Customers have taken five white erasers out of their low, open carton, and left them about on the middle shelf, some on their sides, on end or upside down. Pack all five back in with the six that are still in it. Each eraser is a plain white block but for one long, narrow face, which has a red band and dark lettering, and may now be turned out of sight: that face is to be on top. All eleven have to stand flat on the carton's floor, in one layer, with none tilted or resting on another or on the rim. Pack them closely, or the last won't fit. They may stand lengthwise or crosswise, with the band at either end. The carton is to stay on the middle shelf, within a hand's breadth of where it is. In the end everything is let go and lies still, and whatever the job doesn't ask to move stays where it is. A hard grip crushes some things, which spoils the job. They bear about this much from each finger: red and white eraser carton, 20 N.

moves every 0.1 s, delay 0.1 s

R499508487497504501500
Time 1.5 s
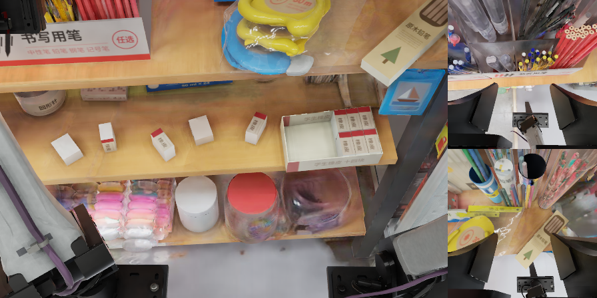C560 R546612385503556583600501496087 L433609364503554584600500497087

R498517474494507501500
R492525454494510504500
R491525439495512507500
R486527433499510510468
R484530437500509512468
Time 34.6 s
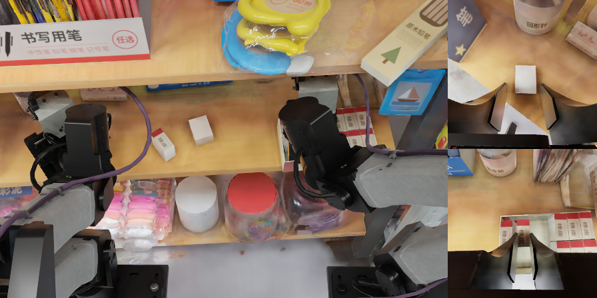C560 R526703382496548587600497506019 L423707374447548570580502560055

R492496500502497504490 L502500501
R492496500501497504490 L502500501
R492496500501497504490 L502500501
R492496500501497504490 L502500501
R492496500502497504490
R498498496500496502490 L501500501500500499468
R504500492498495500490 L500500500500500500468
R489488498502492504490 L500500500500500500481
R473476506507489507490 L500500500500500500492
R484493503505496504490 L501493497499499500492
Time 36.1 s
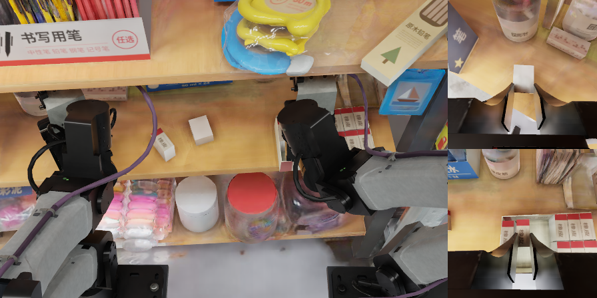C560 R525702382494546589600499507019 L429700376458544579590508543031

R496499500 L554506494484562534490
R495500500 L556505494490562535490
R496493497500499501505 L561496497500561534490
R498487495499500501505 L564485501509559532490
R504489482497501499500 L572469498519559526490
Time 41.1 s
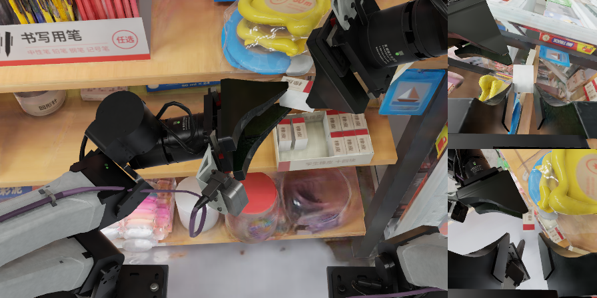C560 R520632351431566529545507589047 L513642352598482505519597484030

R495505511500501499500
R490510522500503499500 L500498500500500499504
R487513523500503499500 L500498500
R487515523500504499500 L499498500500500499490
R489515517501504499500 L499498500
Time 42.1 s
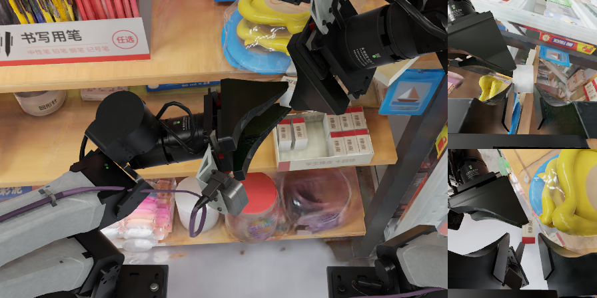C560 R515636353431567527543508590047 L513642352598482505519597484030

R498502509 L499498500
R498502509 L499498500
R498502509 L499498501
R498502509
R498502509 L499498500
R498502508 L499498500
R499502508 L499498500
R500502506
R501502504
R501502504
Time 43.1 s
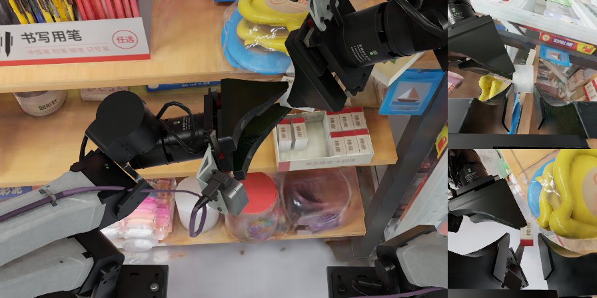C560 R515636354430566528543508590047 L513642352598482505519597484030

R501502504
R501502504
R501502504
R501502504
R501502504 L500500501500500500504
R501502503
R501502502 L500501501500500500490
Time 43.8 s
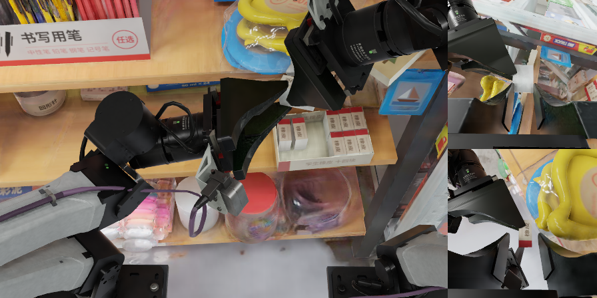C560 R515636355430566528544508590047 L513642352598481505520597484030

R501502501
R501502500
R501502500
R501502500
R501502500
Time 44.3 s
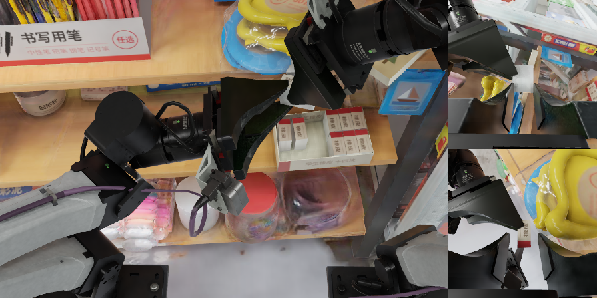C560 R515637356431566529545508589047 L513641352598480505520597484030

hold
R500502499
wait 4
R500500500500500500464 L500501499
R500500500500500500464 L500500500
R500500500500500500478
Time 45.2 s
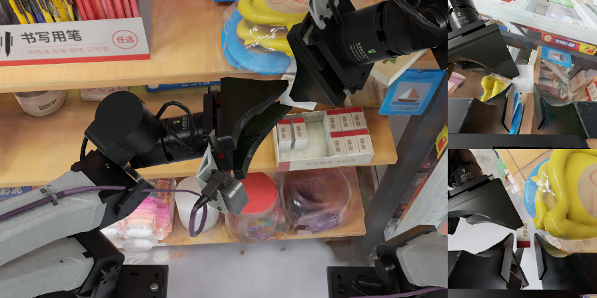C560 R515637356431567529545508589027 L513641352598480505520597484030

R500499500500500500492
R500499500500500500492 L500501500500500500523
R500499500500500500492 L500501500500500500523
L500500499500500500518
hold
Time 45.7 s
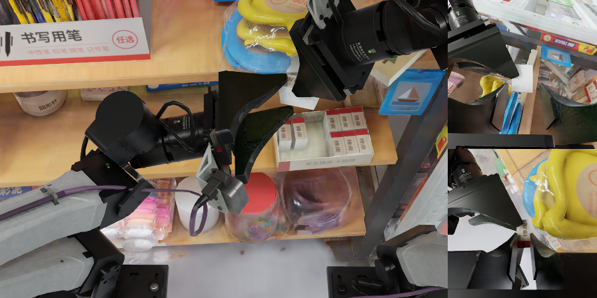C560 R515637356432567529545507589020 L513642352598481505520597484052

hold
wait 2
L491512497497502503500
L482523493493504505500
R507492495503499501490 L475525490490505505500
R514485492506499501490 L475525488486506504500
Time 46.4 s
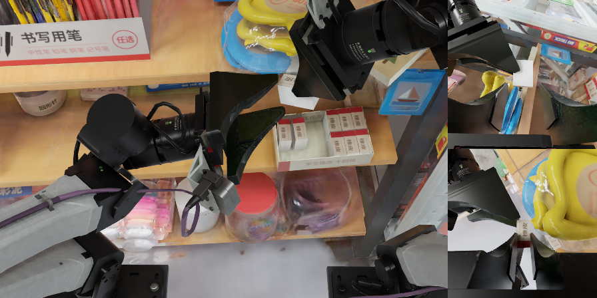C560 R515637356432567529546508589020 L509643352598480506520597484053

R528504502516506493490 L482522486479507504500
R538524510527512486490 L488524484473508504500
R546548514532519483490 L492520484471507503500
R548557523535525484490 L493519487469505504500
R542557532536523484490 L490516494467500502500
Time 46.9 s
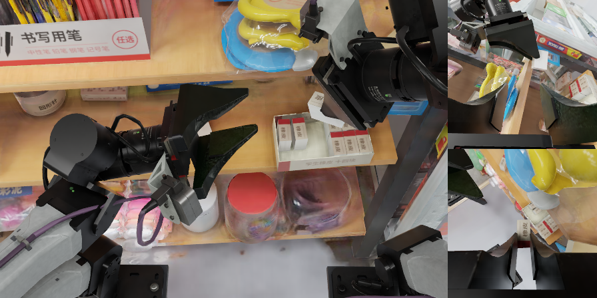C560 R527650355445568549556487582019 L501643347598479504521592468053

R537554537536520483490 L488513500465495500500
R528546543531517481490 L486518500456492499500
R523542547525515478490 L484524500447489499500
R515530550523510474490 L479528505439482496500
R509523550521505469490 L476533511434476494500
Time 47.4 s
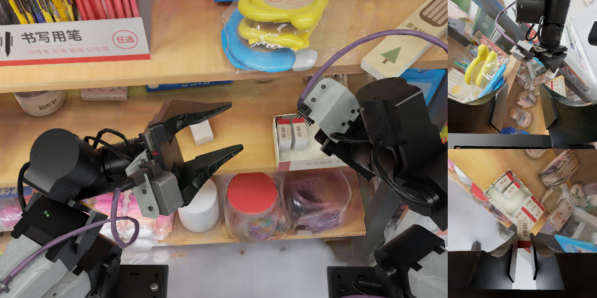C560 R539680362473563573560452564019 L496646344597480516525571435053

R499518549518512481490 L478541515432472494500
R492513547517521495490 L478547519431468496500
R486494545520526509490 L481553521434464499500
R482477542523528518490 L482553522438459502500
R484472533524526521490 L485552522449455506500
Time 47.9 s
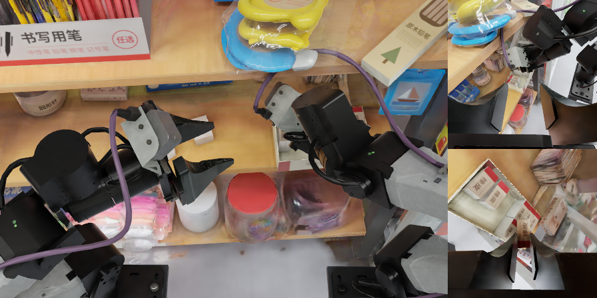C560 R537694376498562578556436552019 L492656345588502548548507412053

R485470528523524521490 L485548522461451509500
R487475522522523519490 L486539518481451510500
R488479519520523516490 L486530515496453511500
R487483513519521512490 L490524510511460506500
R487484510519520509490 L493518508521465501500
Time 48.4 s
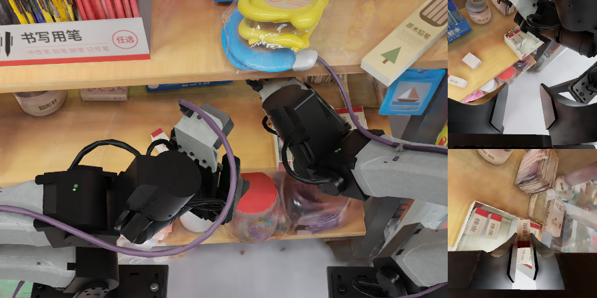C560 R532693382509548587575439526019 L496677344558541571580490440053

R489485507517516507490 L492511505526474497500
R491486505515513505490 L492508503527480496500
R500489502510510501490 L491500504523486495500
R506493500506506498490 L493495503520491495500
R508493501504505498490 L492492505514494496500
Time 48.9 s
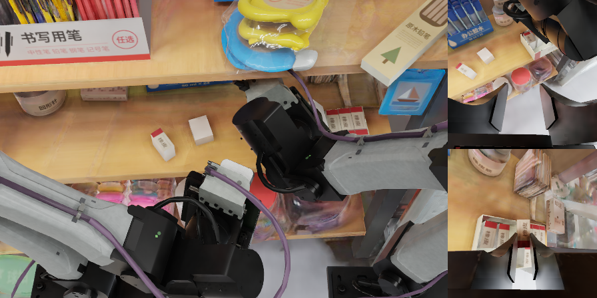C560 R528694383518539590579439511019 L497686342540524588590507457053

R506493501504504498490 L493491506509496499500
R506493500504504498490 L493492506506496501500
R505493500504504498490 L493494505505497502500
R506494501504504498490 L493494505506497502500
R506494501503504498490 L492494505506497503500
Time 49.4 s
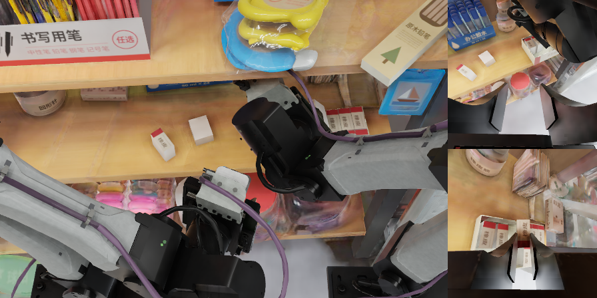C560 R528694383519538590579439510019 L497685342539519590591505459053

R505494501503504498490 L492494505506497503500
R505494501503503498490 L492494505506497503500
R505494500503503498490 L492495505506497504500
R505494500503503498490 L492495505506497504500
R504494500503503498490 L492495505506498505500
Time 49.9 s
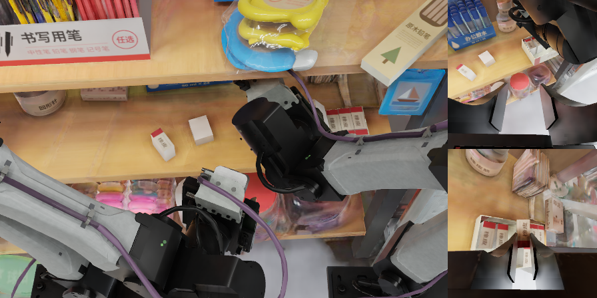C560 R528693383519538591579439510019 L497685342539518590592504460053

R505494500503503498490 L492494505506498504500
R505494500503503498490 L492494505506498505500
R505494501503503498490 L492494505506498505500
R505494500503503498490 L492494505506498505500
R502500501502502508490 L492494505506498505500
R499506501502501519490 L492494505506498505500
R500507501502501525490 L492494505506498505500
R502506500503501527490 L493495505505498505500
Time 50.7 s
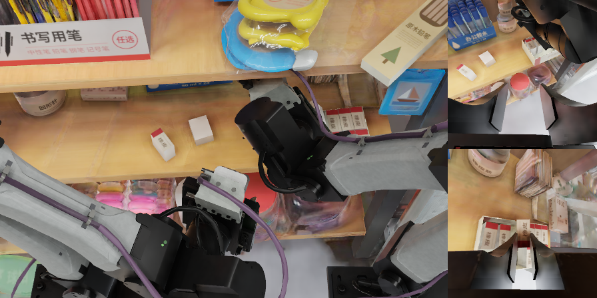C560 R528695383516540590583445509019 L497685342538518591592504461053

R500501501504502527490 L494496503504498504500
R499499502504502527490 L496498502502499503500
R498500502503501526490 L497498501
R499500501503501526490 L499498501
R496502501503499526490 L499498501
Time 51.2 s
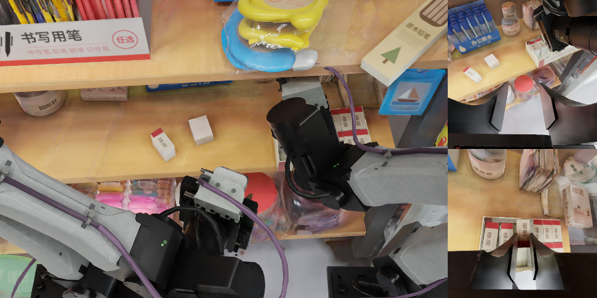C560 R530699383507543590596472506019 L495684343537516592592508462053

R495502501503498527490
R493502502502497527490
R493500502503496527490
R492499502503497526490
R493500501502497524490
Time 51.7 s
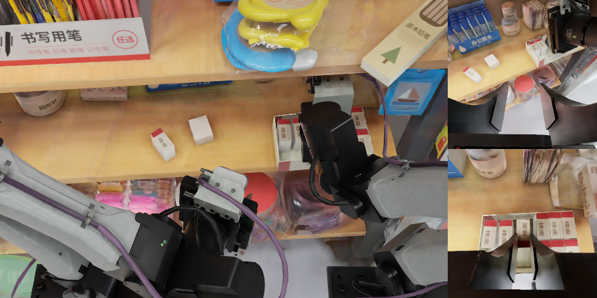C560 R532704382496545589600499505019 L495684343537516592592508462053

R490498500501497521490
R487500498500496518490
R482502495499494514490
R480503493499493512490
R486501496500495507490
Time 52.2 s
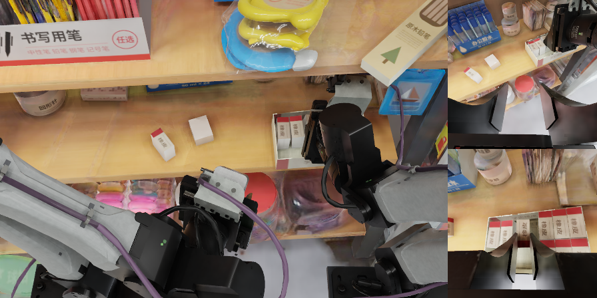C560 R530704383487542590598519505019 L495684343537516592592508462053

R493499499500497503490
R495499499500498502490
R495499498
R494499498500497502490
R496499499
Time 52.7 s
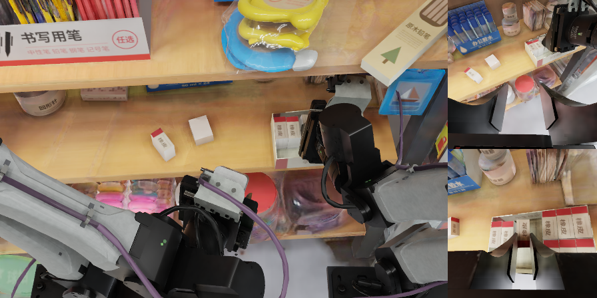C560 R529704383485541590597522506019 L495684343537516592592509462053

R496499499
R495499498
R494499498
R495499498
R495499498
R495499498
R495499498
R495499498
R495499498
R499500500500501492490 L500501500
R504501501500505483490 L501501500
R502500501500505481490
R500499502500503481490
R503499501501503488490
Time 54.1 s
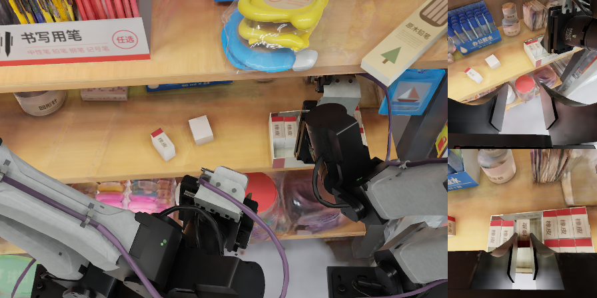C560 R528704383490543590599513505019 L495684343537516592592509462053

R504498501502502495490
R504498501502502497514 L499510508495495494500
R504498501501502497506 L498519515490490488500
R504498501501502497500 L499525536484480483514
R503498501 L501530550479473480514
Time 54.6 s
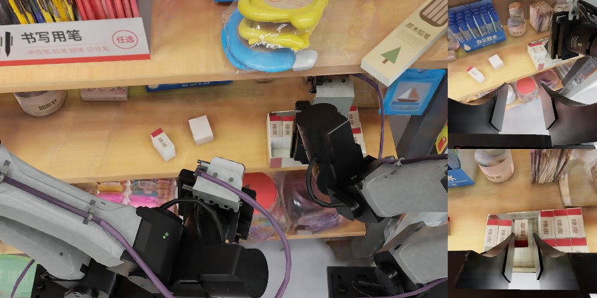C560 R528704383493543590600509504026 L494684348528517594595504471055

R504493499500502497504 L496534559479470480508
R505487497499503496500 L496533559480471479500
R507481489500504497500 L496529551482478484500
R508476483502505498500 L495527544484484491500
R526479474510518504500 L495526532483492501500
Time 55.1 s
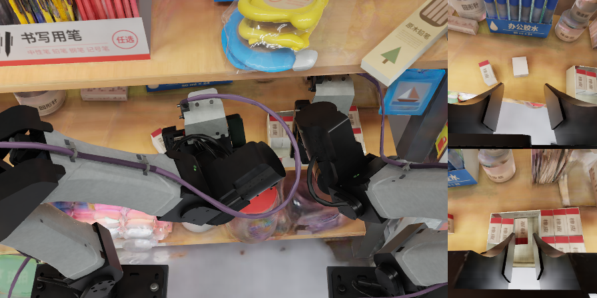C560 R527700381492543590600509505028 L484696373485536592598493519066

R544485468516531509500 L493527524482496509500
R542497457516525506538 L499519512487500506500
R535504449514515500538 L501514501493502503500
R510500454506497495524 L503510494496503500500
R495498463500485490500 L503509494496503500500
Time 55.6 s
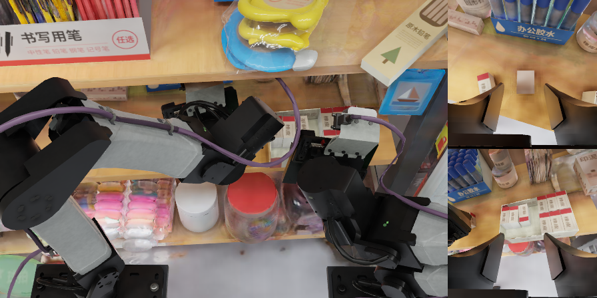C560 R527693365492526596597524502066 L481700383474544586596500529066

R485497470495477487500 L502510493496503500500
R471492470493470488500 L502510493496503500500
R458485459490459496500 L502510493496503500500
R452483448487452502500 L502510494496503500500
R457482451489455509500 L502510493496503500500
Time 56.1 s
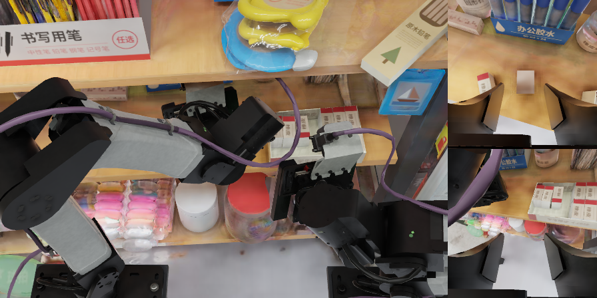C560 R514690351459533585591524534066 L481700383474545586596500529066

R461480457491461514500 L502509494496503501500
R473489469493472512500 L501509494497502501500
R481493478494480511500 L501509494497502501500
R489495487498488507500 L501509494497502501500
R495497494500494502500 L500509494497502501500
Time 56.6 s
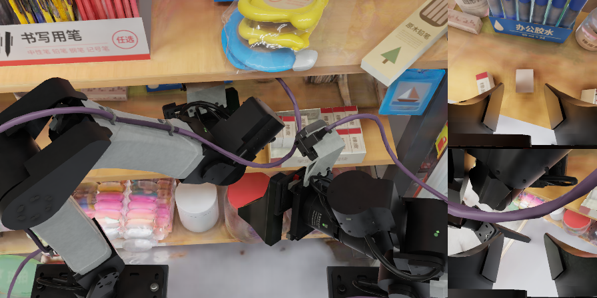C560 R503685339426533558567544560066 L482700382475545586596500528066

R497497498502497501500 L500509495497502501500
R498496500 L499508495497501501500
R499496501 L499508495497501501500
R499496501 L499508495497501501500
R499496502 L499508495497501501500
R499496502 L499508496497501500500
R499496502 L499508496497501500500
R499496502 L499508496497501500500
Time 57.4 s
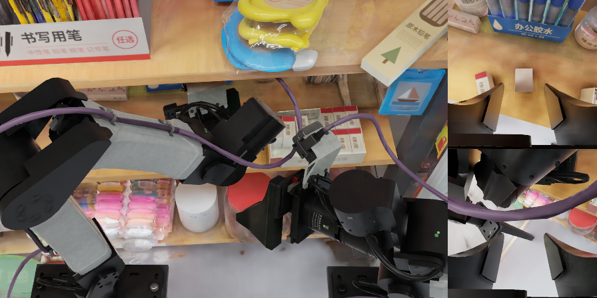C560 R502685338424534555564545562066 L482700382475545586596500528066

R499496502 L498508496497501501500
R499496502 L498508496
R499496502503500501500 L498507496
R499496502503500501500 L498506496
R499496502 L498506496
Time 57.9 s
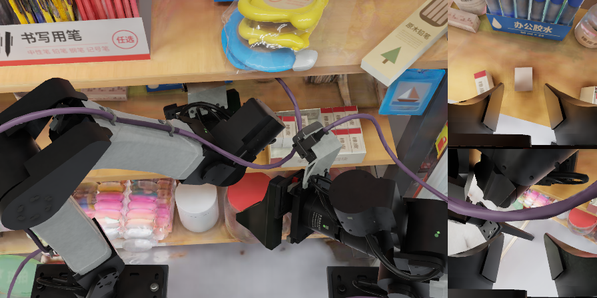C560 R502685338424534555564545562066 L482701382476546585596500527066

R499496502 L498506497
R499496502 L498506497
R499496502 L498506497
R499496502 L498506497
R499496502 L498506497
R499496502 L498506497
R499496502 L498505497
R499496502 L499504498
R499496502 L499502499
R499497502
R499497501
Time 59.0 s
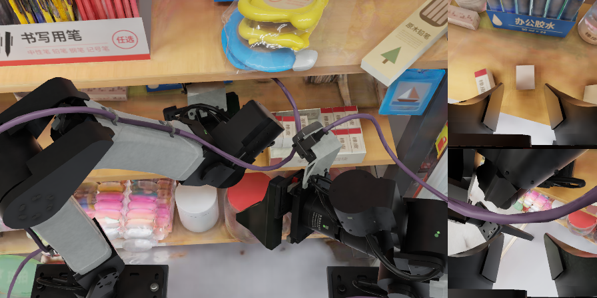C560 R502685338424533555564545562066 L482702381476547585596502527066

R499497501
R499497501
R499497501 L506502510501500498500
R499497501 L511503521502499495500
R499497501 L505510521500499497500
R499497501 L499512518500500498500
R500497502 L500506516502500497488
R500498502 L500504514503500497488
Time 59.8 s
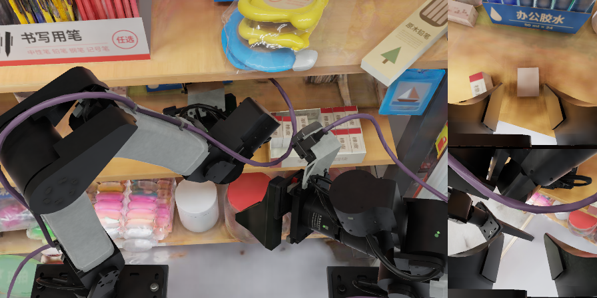C560 R502685338423533555564545563066 L480708384473550582596506528064

R500499502 L504497513504500497493
R501499502 L505492510504500498500
R501500502 L506493507503500498500
R501500502 L506493507503500498500
R501500502 L505493507503499498500
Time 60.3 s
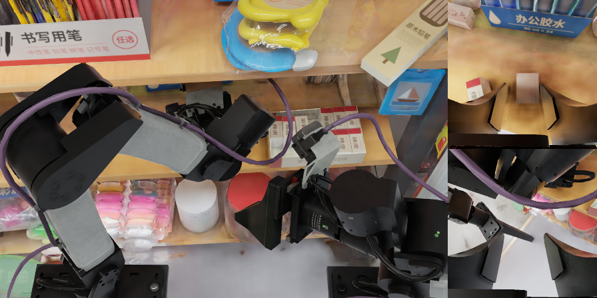C560 R502684338423532555563544563066 L480709386474549583596504528055

L505493507503499498500
R501500502 L505493507503499498500
L504493507503499498500
L504493507503499498500
L504493507503499498500
L505493507503499498500
L505493507503499498500
L505493507503499498500
L503494506503499498500
L503494505503499498500
L503494505503500498500
L504494505503500498500
L503494505503500498500
L504494505503499498500
L503494505503499498500
L504494505503499498500
L503494505503499498500
L503494505503499498500
L503492510505499498500
R501500501 L502490514506498497500
L503492511505499497468
L504495505503500497468
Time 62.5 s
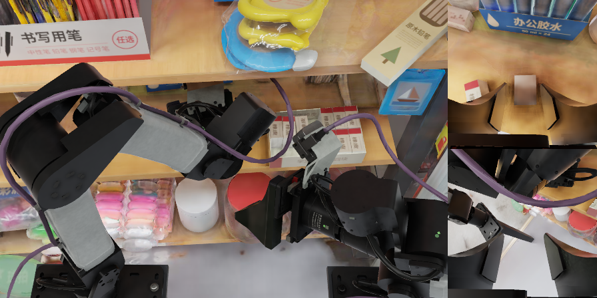C560 R502684338423531556564544563066 L480708387474549583596503528049

R500501499 L505496503503500498481
R499502498 L504497503502500498491
R499502498 L505486501503499498492
R499501498 L507476498504499497492
R488498501500500502500 L509481480499505488490
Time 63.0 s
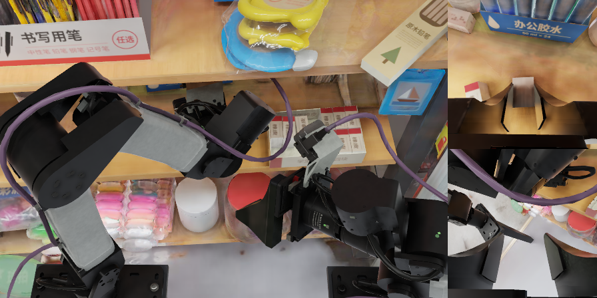C560 R502684338423531556564544563066 L480708387474549583596504528032

R477496503501500504500 L510487462494511479490
R467496506501500504500 L513494449485518464490
R462493507501500505500 L517503442477523454490
R467491506500499505500 L522503443475527452490
R473490504500497506500 L525502444475530453490
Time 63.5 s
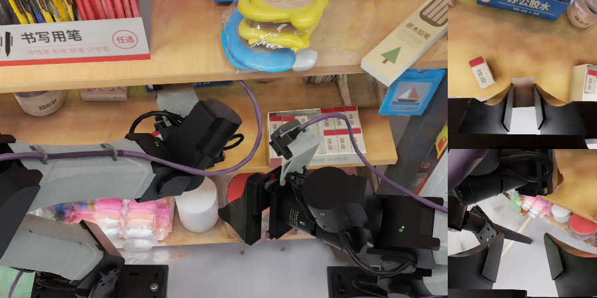C560 R495688341425534557566542562066 L481702374506561579595473514031

R483488501500498506500 L527500442475532456490
R490490498500498504500 L527497441476532458490
R493492497500498503500 L525491442476531460490
R494494496 L522487442476531462490
R495495496 L518475453479528463490
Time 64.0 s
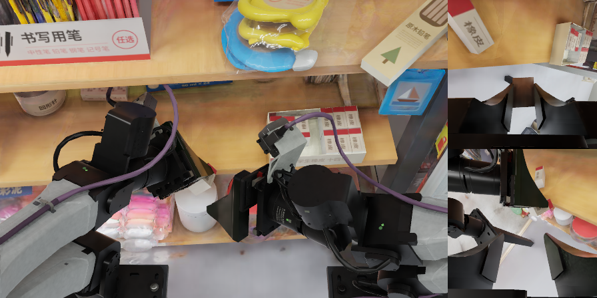C560 R492688342425533557566543562066 L482703359553565554573433510031

R495495496 L516464462482525464490
R495496496 L513464468484520467490
R495497496 L511462475487516469490
R495497496 L509469480492512474490
R495496496 L508476482493509479490
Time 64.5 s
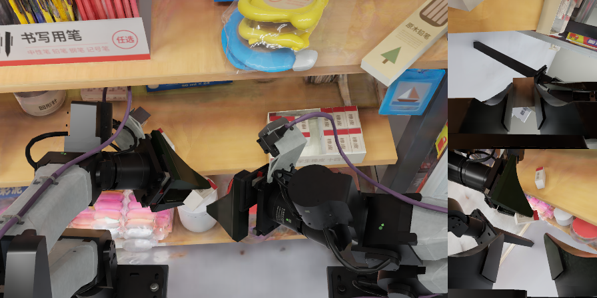C560 R492688342425533557566543562066 L483699350578556529552417521031

R495496497 L508481487498507485490
R496496497 L507485492501505490490
R496497497 L506487495502504492490
R495496496 L505488495502503493490
R495498496 L505488496502503493490
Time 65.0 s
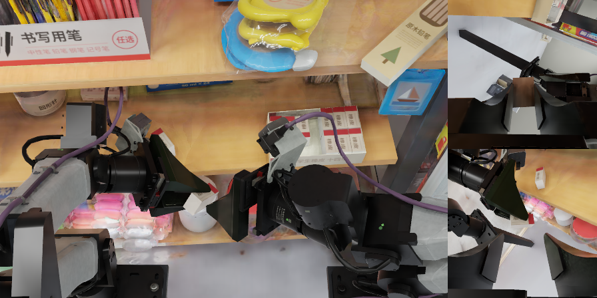C560 R492688342425533557566543562066 L483697347584549522543414526031

R495497496 L505488496502503493490
R495496496 L505488496502503493490
R495496496 L505488496502503493490
R495497495 L505488496502503493490
R495497495 L504490496502503494490
R495497496 L503492497501502495490
R496497497 L502496497500502497490
R496497497 L501497498
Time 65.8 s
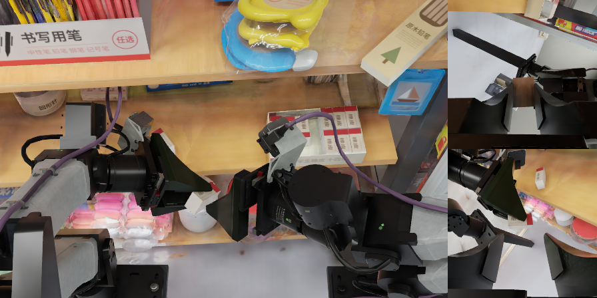C560 R491688342425533557566543562066 L484694347587545521540411524031

R496497496 L501498498
R496497496 L501499499
R495498496
R495498495
R485488500501495504500
R475478506503493509500
R472482508502493509500
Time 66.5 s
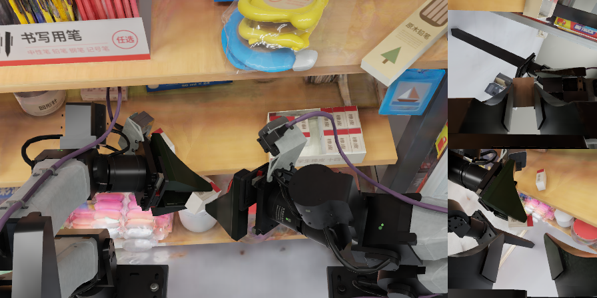C560 R491687343425532558566543562066 L484694346587544521539411524031

R471486507502493507500
R473487503501493506500
R476488502500494505500
R484489501500497504500
R491494498499498503500
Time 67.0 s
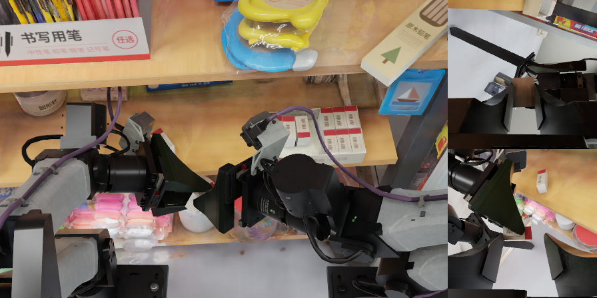C560 R486691347424533556565543563066 L485694346588543520539411524031

R493495497
R494496497
R494496496
R494497496
R494497496
